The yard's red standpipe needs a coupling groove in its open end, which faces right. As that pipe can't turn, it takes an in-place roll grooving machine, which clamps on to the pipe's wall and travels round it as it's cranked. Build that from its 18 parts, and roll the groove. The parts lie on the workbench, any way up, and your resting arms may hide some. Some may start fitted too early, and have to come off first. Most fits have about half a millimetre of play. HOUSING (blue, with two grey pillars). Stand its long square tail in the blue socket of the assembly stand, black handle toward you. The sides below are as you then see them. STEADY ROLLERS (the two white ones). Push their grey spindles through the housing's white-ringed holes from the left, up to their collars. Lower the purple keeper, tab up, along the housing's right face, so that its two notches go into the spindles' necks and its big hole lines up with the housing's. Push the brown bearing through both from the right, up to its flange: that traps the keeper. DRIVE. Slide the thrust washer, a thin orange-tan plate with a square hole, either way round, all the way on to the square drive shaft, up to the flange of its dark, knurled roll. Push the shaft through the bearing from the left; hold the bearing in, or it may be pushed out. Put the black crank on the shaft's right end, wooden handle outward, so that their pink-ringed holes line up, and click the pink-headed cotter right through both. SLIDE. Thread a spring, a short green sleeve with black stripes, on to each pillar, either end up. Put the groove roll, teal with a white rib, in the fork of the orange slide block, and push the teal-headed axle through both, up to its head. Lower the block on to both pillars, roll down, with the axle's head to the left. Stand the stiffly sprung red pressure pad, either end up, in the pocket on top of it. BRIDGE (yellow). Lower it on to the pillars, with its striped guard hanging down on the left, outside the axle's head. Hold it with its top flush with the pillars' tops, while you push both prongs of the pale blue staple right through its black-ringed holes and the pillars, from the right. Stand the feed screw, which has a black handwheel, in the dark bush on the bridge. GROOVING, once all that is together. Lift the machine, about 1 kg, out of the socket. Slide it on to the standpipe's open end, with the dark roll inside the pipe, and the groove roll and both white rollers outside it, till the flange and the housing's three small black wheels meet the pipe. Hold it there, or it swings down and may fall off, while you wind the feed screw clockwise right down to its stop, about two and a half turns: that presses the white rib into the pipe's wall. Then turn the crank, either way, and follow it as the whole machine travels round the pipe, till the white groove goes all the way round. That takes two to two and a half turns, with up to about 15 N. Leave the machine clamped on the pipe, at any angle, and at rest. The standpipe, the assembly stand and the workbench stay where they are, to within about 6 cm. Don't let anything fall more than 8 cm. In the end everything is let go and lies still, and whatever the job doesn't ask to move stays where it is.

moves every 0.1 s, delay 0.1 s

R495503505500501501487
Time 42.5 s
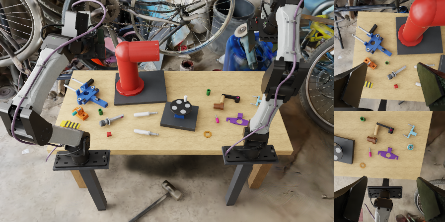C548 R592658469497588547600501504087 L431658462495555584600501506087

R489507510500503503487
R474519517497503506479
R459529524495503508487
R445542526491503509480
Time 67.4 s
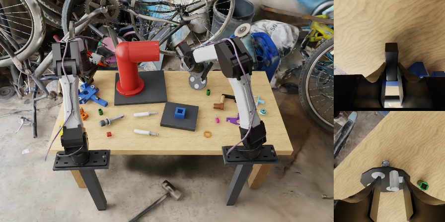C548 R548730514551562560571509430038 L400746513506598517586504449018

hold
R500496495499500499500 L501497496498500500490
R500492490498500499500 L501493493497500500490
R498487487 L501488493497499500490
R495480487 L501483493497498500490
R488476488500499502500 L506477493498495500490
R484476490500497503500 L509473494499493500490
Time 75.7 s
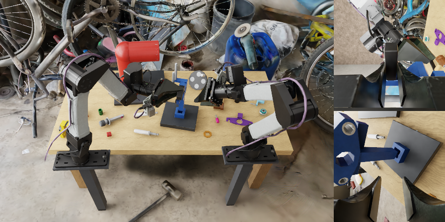C548 R536715455430555546569570521038 L518691442593501464499600500018

L498508500
L497506499
L497506499
L497505499
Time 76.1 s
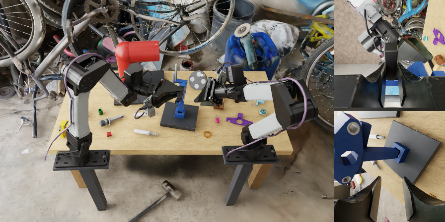C548 R536715455430555546569570521038 L518692443593501465499600500018

L498505499
L499503499
hold
hold
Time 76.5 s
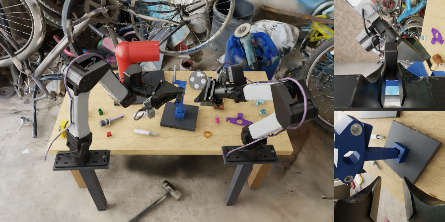C548 R536715455430555546569570521038 L517693442594501466499600500018

hold
hold
hold
hold
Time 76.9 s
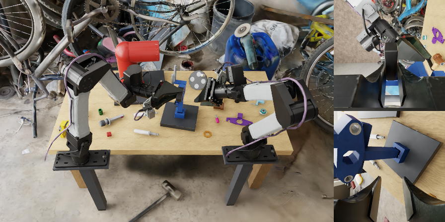C548 R536715455430555546569570521038 L517693442594501466499600500018

L500501500
L500502500501501499490
L500505500501501500490
L500508500500500501490
L499506500
L499504500
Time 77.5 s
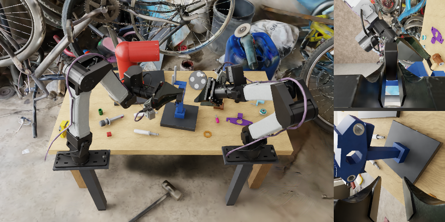C548 R536715455430555546569570521038 L517695442594502466499600501018

L500503500
L500503501
L500502501
L499502500
L499502501
L499502501
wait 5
L500501500500500499490
hold
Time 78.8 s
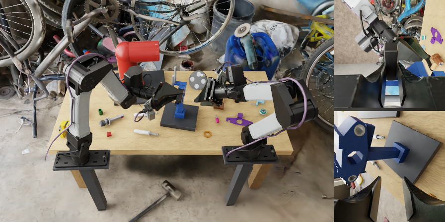C548 R536715455430555546569570521038 L517695442594502465499600502018

L500503500501500498490
L499503501
L499506501
L499508501
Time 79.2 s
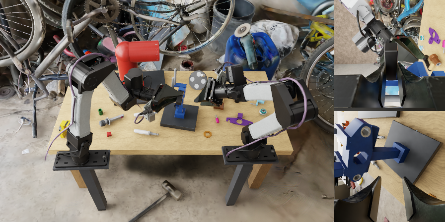C548 R536715455430555546569570521038 L517698442594502465499600501018

L499509502500500498490
L499508502
L499504502499500499490
L498501501
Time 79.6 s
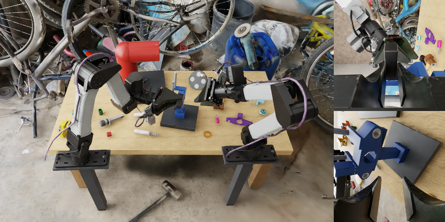C548 R536715455430555546569570521038 L517702442594501465499600501018

L499501502
L499501502
L499501502
L499501502
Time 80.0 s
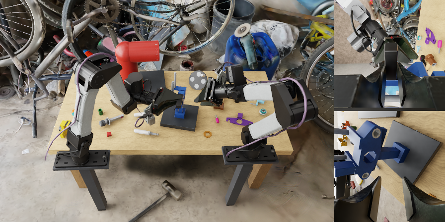C548 R536715455430555546569570521038 L517702442594501465500600501018

L499501502
L499501501
hold
hold
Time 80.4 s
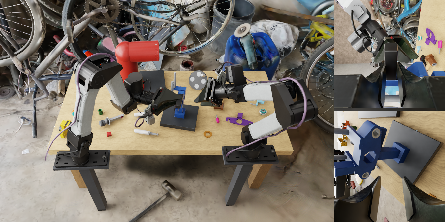C548 R536715455430555546569570521038 L517702442594500465500600501018

hold
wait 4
L500501501499500501520
L500501501499500501520
L500501501499500501518
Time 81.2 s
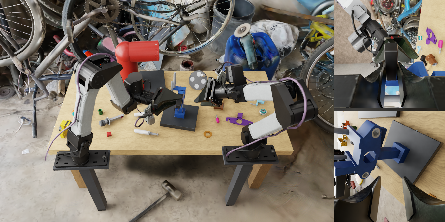C548 R536715455430555546569570521038 L517701443594499466502600504036

L501506499496500503500
L501507499495500504500
L501506499495500504500
L501506499495501504500
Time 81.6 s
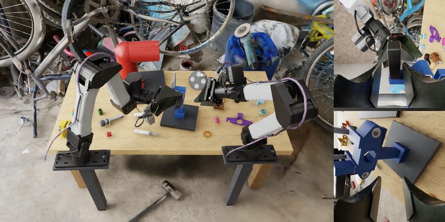C548 R536715455430555546569570521038 L517701443594500466502600504037

L501505499496501503500
L501502499497500502500
hold
hold
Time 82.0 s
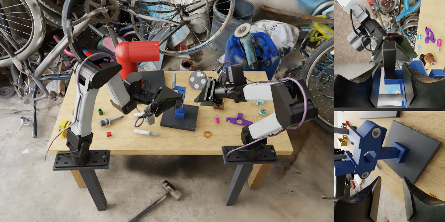C548 R536715455430555546569570521038 L517703443594501466499600501037

L500498500
L500497500
L500497500
L500497500
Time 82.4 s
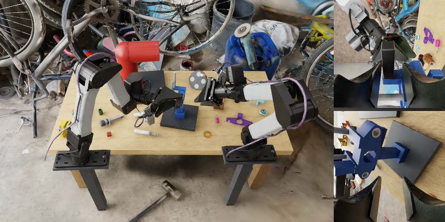C548 R536715455430555546569570521038 L517703443594501466499600500037

L500497500
L500498500
hold
hold
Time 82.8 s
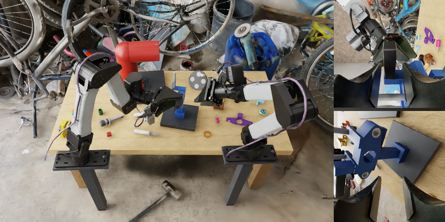C548 R536715455430555546569570521038 L517702443594501466499600500037

hold
L494498499501501499500
L488498498502502499500
L481498496502502499500
L475500495
L472506492499503501500
L473509492497503502500
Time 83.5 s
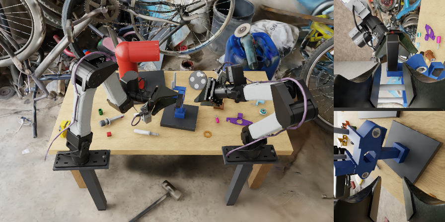C548 R536715455430555546569570521038 L510702444595501468499600499037

L467515489489499507500
L461520487481496512500
L460531477470491520500
L463543469461487526500
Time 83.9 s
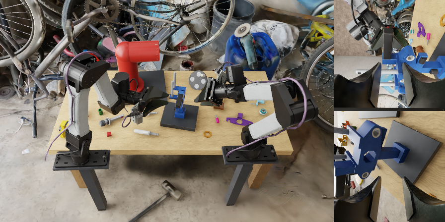C548 R536715455430555546569570521038 L500703443596504474492599488037

L463553466458485529505
L461560469457484530505
L459560472458485529500
L457559471458486529500
